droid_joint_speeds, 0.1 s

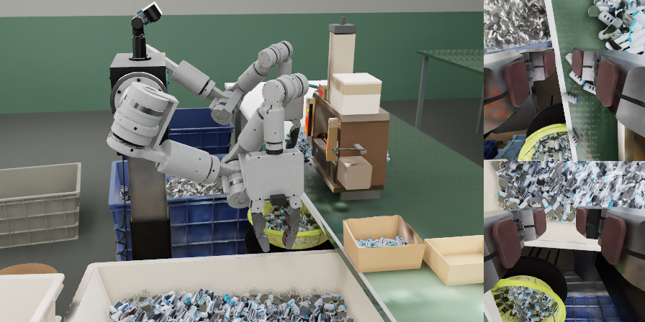R joints 153 -107 -65 -99 123 -142 -142, 370 -447 18, 3 -2 -100, -100 -2 -3, 54. L joints -145 -101 132 -84 -23 137 -133, 550 299 44, 5 22 -97, 99 -15 1, 36. Camera 84 -1769 769, 13 93 -34, 99 -14 0

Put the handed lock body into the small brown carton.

[0.00, 0.00, 0.00, 0.00, 0.00, 0.00, 0.00, 0.49, 0.06, 0.00, -0.11, -0.17, -0.01, -0.02, 0.77, 0.64]
